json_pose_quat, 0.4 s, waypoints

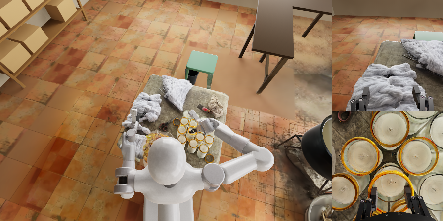R 401 -207 200, 28 22 -94, 51 -86 -4, 44. L 567 216 242, 96 -15 -24, -15 -99 2, 71. Camera -113 5 1454, 49 0 -87, -2 -100 -1
{"right": {"position": [0.401, -0.207, 0.200], "rotation": [0.068, -0.949, -0.259, -0.166], "gripper": 0.044}, "left": {"position": [0.567, 0.216, 0.242], "rotation": [0.054, 0.787, -0.055, 0.613], "gripper": 0.071}}

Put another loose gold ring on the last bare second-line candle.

{"right": {"position": [0.403, -0.203, 0.189], "rotation": [0.069, -0.948, -0.262, -0.167], "gripper": 0.055}}
